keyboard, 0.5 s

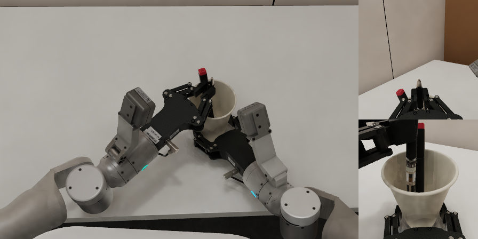R 66 828 478, -48 30 82, 86 0 51, 65. L 49 703 479, 72 -10 68, 68 0 -73, 10. Camera 855, 0 86 51, 100 0 0

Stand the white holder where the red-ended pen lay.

R> x7 L> f12 q1 z28
